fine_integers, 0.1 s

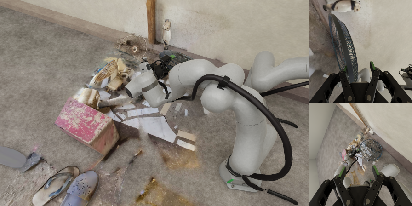R 131 -284 782, 68 4 -73, -54 -65 -54, 91. L 489 -172 298, -40 -91 -7, -4 -6 100, 74. Camera 273 738 1233, 19 -53 -83, -94 -34 0
13135,-28388,78246,-24042,10885,-9278,9070,48901,-17237,29789,16171,-3493,-3123,7359

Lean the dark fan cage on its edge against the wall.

13138,-28388,78242,-24052,10883,-9267,9071,46303,-19541,34302,15780,-4336,-4167,5468
